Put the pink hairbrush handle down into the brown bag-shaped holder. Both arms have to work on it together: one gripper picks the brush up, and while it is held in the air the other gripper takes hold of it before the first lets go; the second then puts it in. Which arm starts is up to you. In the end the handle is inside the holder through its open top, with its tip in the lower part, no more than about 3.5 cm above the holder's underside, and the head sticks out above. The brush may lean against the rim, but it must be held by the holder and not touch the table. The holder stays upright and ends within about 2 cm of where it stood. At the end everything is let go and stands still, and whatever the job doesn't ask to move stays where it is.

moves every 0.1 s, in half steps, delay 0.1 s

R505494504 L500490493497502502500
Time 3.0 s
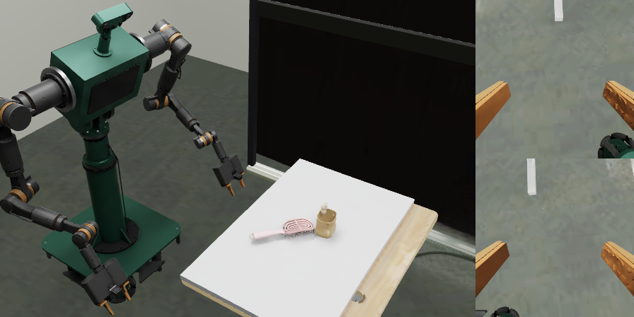C535 R397885578544585472439505421072e299813637 L501893755540587471441500419072e415811825 E500538

R506486505497496500500 L497482492494502502500
R518472514499492498500e483494466 L495460476486504505500
R526460523499490498500e480492452 L491444464479506508500
R537444530494486499500 L491422450473510510500
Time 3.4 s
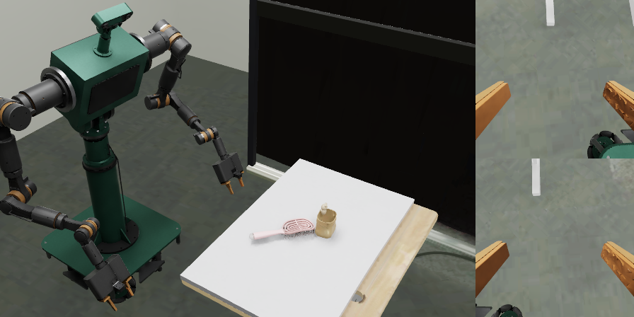C535 R400881581545585473441505419072e299812635 L500886749536585462440490421072e417810828 E500538

R547430540496484498500 L487408441468512513500
R558418549496480495500e510494453 L490400438465512513500
R564410555496478495500e519492437 L488398435463512514500
R566408554495476496500 L489400437465512513500
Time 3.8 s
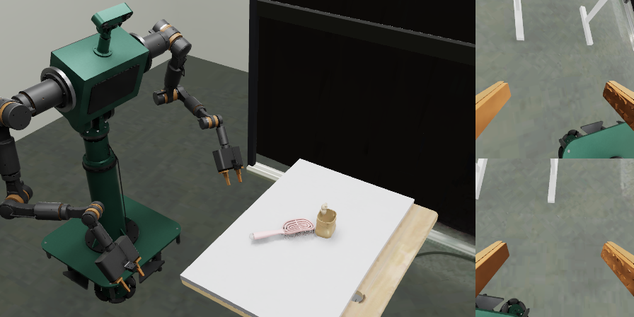C535 R411866591550584477452505412072e301811627 L497866735523575439436464432072e427808836 E500538

R565410552495478496500 L489400437467512512500
R566410554496480495500e554490449 L490398435464512511500
R565408556496478495500e562484435 L490400435463510514500
R567406555495476496500 L489400437465510513500
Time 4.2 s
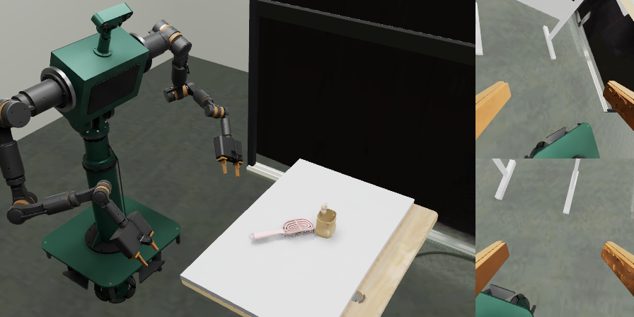C535 R426846603555582484467504406072e312810619 L494843720510556418436440451072e439805841 E500538

R566410554495480496500 L490400435465512513500
R566408554496480495500e585472453 L489400434465512513500
R565410556496478495500e586462445 L490398435465512510500
R561414547495480496500 L489398434465512513500
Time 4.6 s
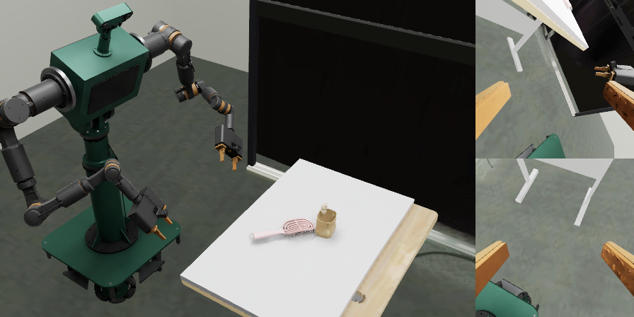C535 R440827615559581492483502401072e330806611 L490820705497531405440424477072e452803839 E500538

R555424542496482495500 L492400434465510513500
R544438537498486497500 L495414445469508512500
R534452530499490498500e550470481 L494430455475508510500
R523468518498492497500e531476478 L496454471485504506500
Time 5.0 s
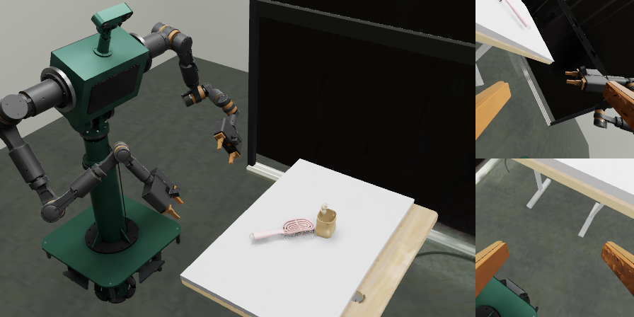C535 R451812625561579498495501400072e345799607 L487800692488506401446416501072e460804831 E500538

R512482506 L500472483491502504500
R504496502 L501490494
hold
L501502502
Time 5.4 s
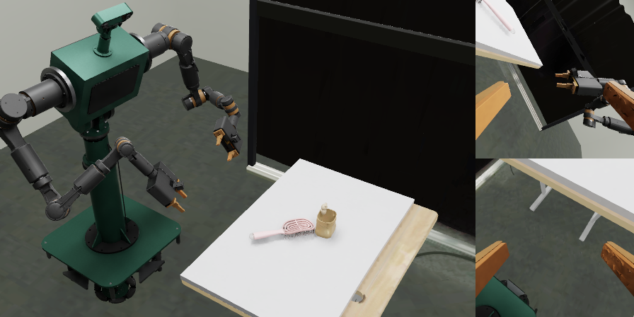C535 R453808626562578498498500400072e350796605 L487794688485500401449415508072e460806826 E500538

L501504502
L502504503
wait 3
B504498503
B509495505
B513493507
B516491509
B517491509
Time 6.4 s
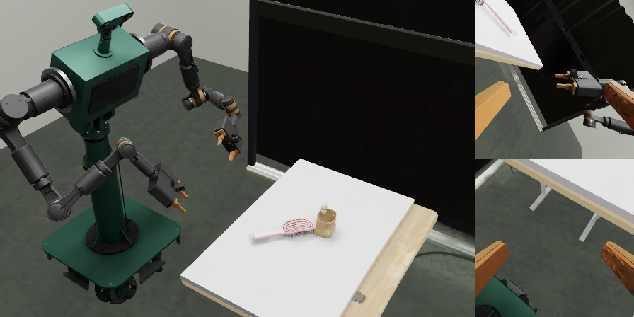C535 R455808626562579499499499400072e351796603 L488794687486500401448415507072e460806825 E500538

B517490509
B517490510
B517490510
B517490510
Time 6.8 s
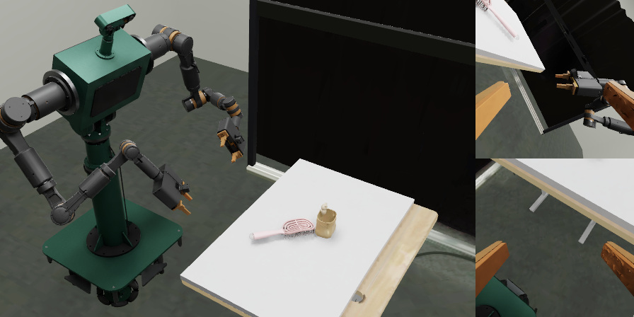C535 R459808623562579500501499400072e356796599 L491794686488500401448415506072e461806823 E500538

B518491510
B518491509
B518491509
B517490510
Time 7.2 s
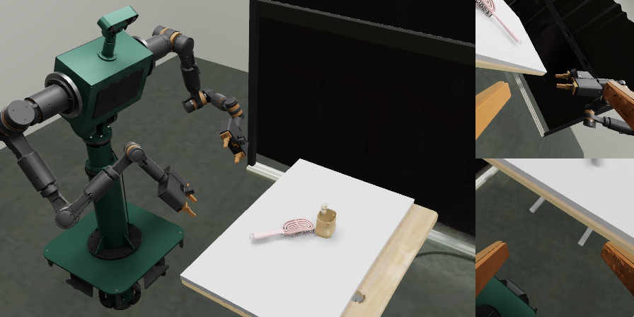C535 R463808621562579501503499400072e361796594 L494794684490500400448415505072e461806821 E500538

B517490510
B517490510
B517490510
B518490509
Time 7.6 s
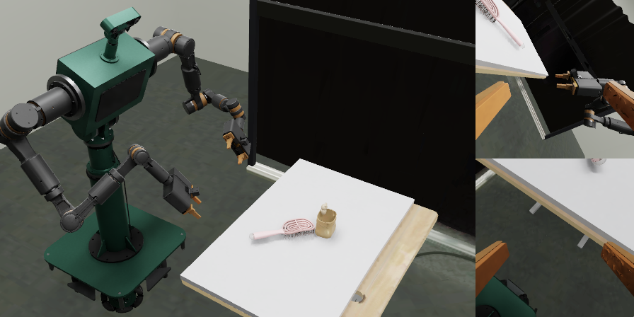C535 R468808618562579502505499400072e366796590 L497794682492500400448415504072e462806818 E500538

B518490509
B518490510
B517490510
B517490510
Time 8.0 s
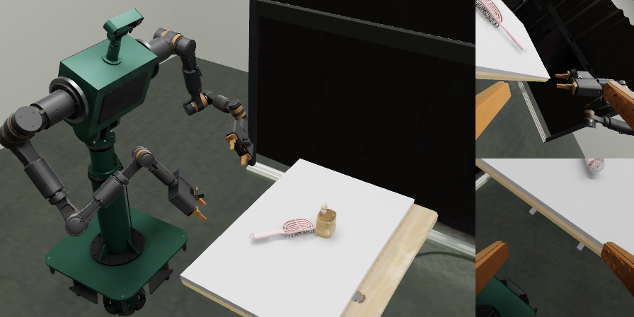C535 R472808616562579504507499400072e371796586 L501794680494500400448415503072e462806816 E500538

B517490510
B517491510
B518491509
B518491509
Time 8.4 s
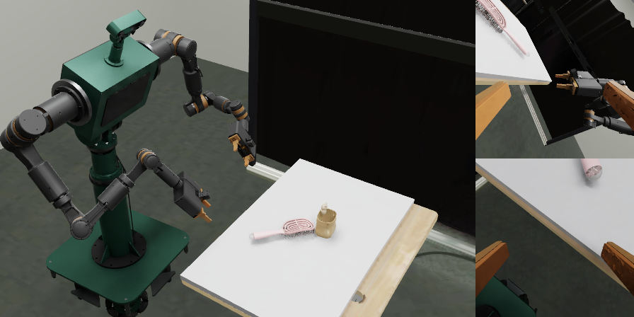C535 R477808614562579505509499400072e376796581 L504794679496500400448415502072e463806813 E500538

B518490510
B517490510
B517490510
B517490509
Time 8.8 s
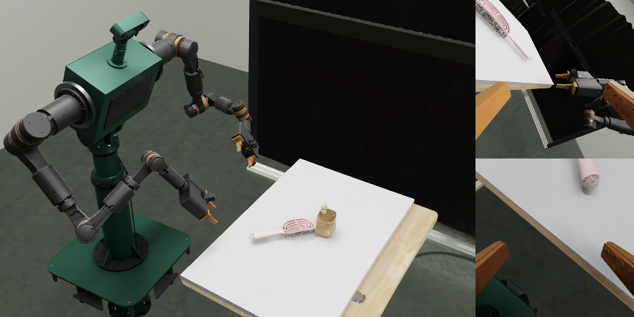C535 R481808612561579506511499401072e381796577 L507794677498500400448415501072e463806811 E500538

B517490509
B517490510
B517490510
B517490510
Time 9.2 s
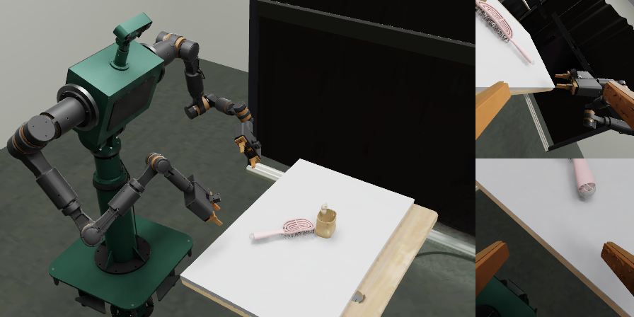C535 R486808610561579507513499401072e386796573 L510794675500500400448415500072e464806808 E500538

B518490510
B518490509
B518490510
B517490509
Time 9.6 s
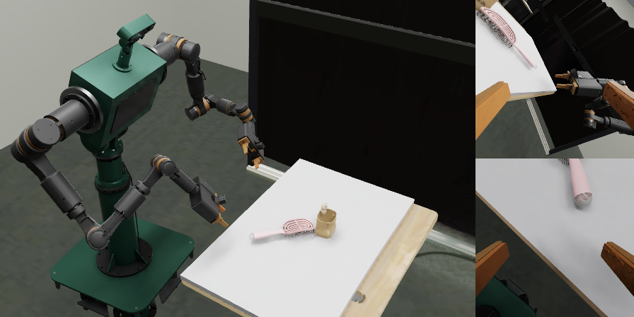C535 R490808608561579508514499401072e391796570 L514794674502500400448415499072e465806806 E500538

B517490510
B517490510
B517490510
B517490510
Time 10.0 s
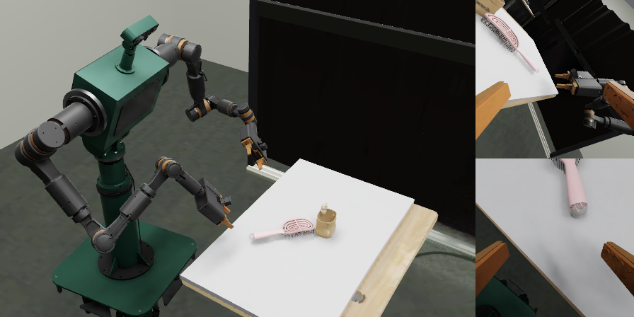C535 R495808606561579510516499401072e397796566 L517794673504500400448415498072e466806804 E500538

B517490509
B517490509
B518490510
B518490510
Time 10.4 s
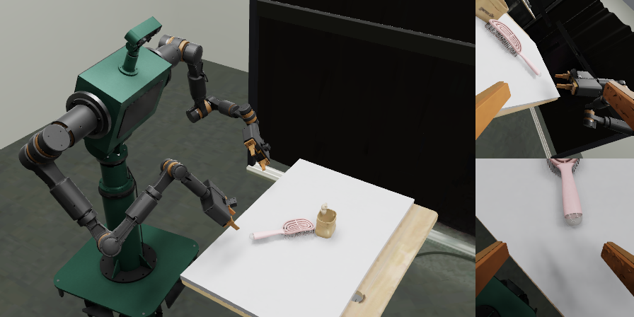C535 R499808604561579511518499402072e402796562 L520794671506500400448415497072e466806801 E500538

B518490510
B517490510
B517490509
B517490510
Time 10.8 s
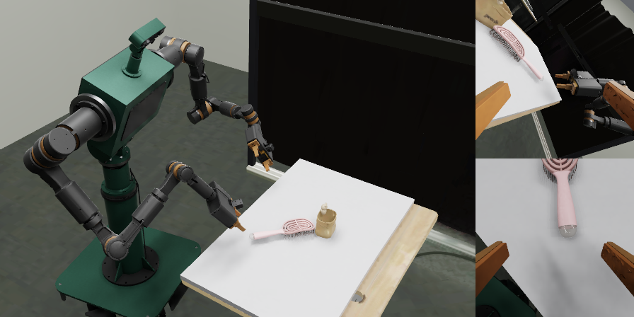C535 R504808602561579512520499402072e408796558 L524794670508500400448415496072e467806799 E500538

B517490510
B517490510
B517490510
B517490509
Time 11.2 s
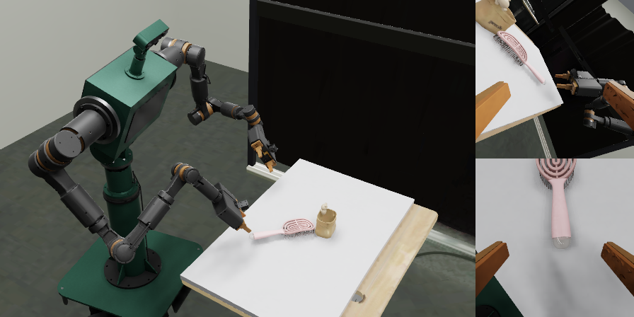C535 R509808601560579513522499402072e413796555 L527794669510500400448415495072e468806796 E500538

B517490509
B518490509
B518490510
B518490510
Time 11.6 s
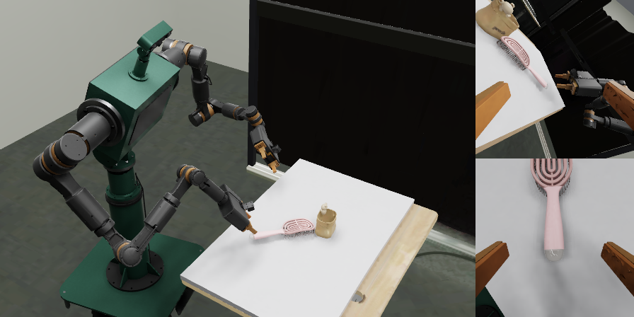C535 R514808599560579514524499403072e419796552 L530794667511500401448415494072e469806794 E500538

B517490510
B513493507
B508495504
B504497502
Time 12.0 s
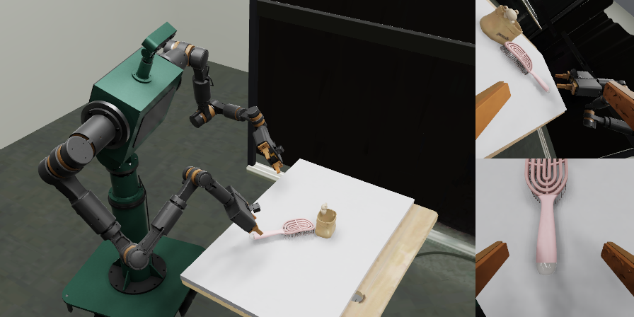C535 R518808598560579515526499403072e424796549 L534794666513500401448415494072e470806792 E500538

hold
hold
hold
R502506506501498502483
R503514509503498501484
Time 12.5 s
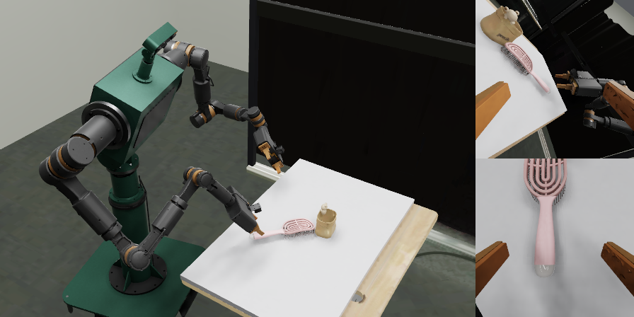C535 R519809598560579516526500403068e425796548 L534794666513500401448415493072e470806791 E500538

R509526514503498501491
R515536518503496501500
R519536518
R520538514
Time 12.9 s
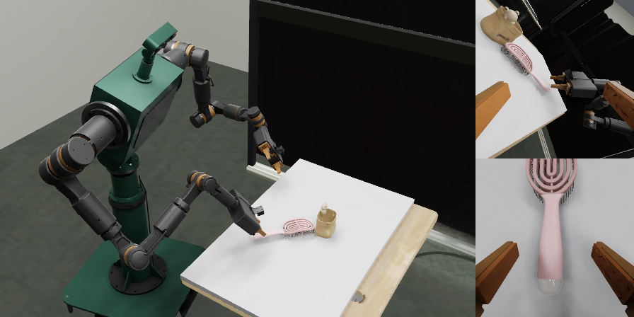C535 R521814601559579518528502404056e424797549 L534794666513500401448415493072e470806791 E500538

R519534510e507494495
R519528506e509492490
R513518502
R507510502
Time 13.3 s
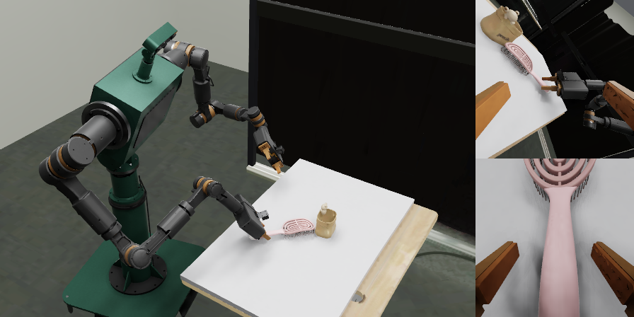C535 R525821603558579519529502404056e425797550 L534794666513500401448415493072e470806791 E500538

R503504501
hold
hold
hold
R500500500500500500460
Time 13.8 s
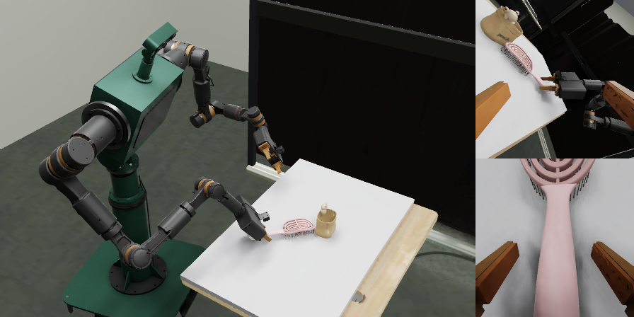C535 R526822603558579519528502404056e425797550 L534794666513500401448415493072e470806791 E500538

R500500500500500500460
R500500500500500500460
R500500500500500500465
R500500500500500500475
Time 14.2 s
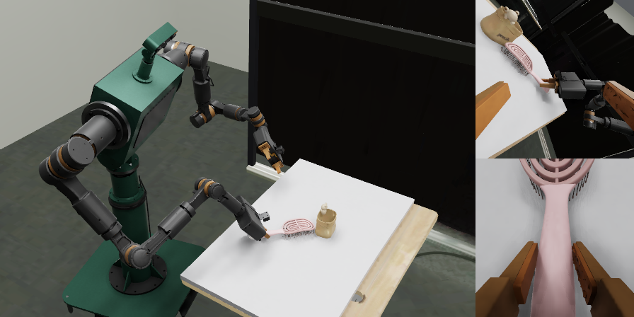C535 R526822603558579519528502404025e425797550 L534794666513500401448415493072e470806791 E500538

R500500500500500500475
R500500500500500500475
R496494499 L500498494
R491490499 L502498487
R481478500501500497490 L501494472
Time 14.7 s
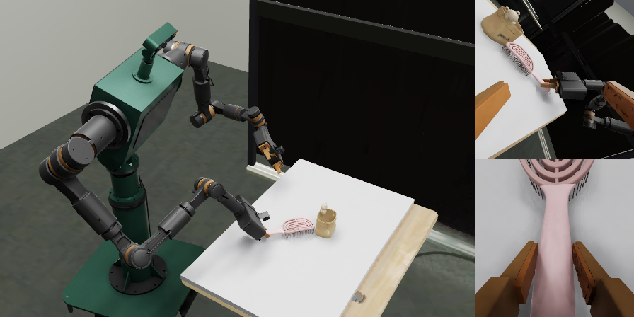C535 R525821604558579519529502404025e425797550 L534794666514500401449414493072e471806791 E500538

R471466502502502495490 L498490460
R467456510505506483490 L496484442
R466452519505508473490 L496482429
R465458532507510461490 L498478424
